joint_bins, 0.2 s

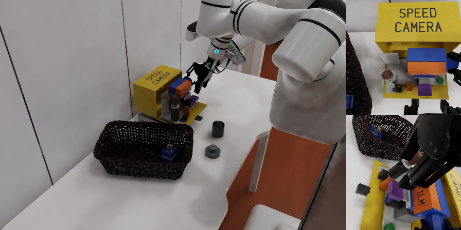R joints 63 69 -25 83 -86 -43 -54, 432 -147 145, 56 62 -55, 71 -2 70, 28. L joints -106 -108 -35 -60 -77 78 94, 349 -84 176, 30 0 -95, -4 -100 -1, 45. Camera -50 783 731, 42 -70 -58, -86 -51 0

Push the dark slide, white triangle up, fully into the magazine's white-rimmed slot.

128 128 128 128 128 128 128 0 129 124 127 140 125 127 139 182
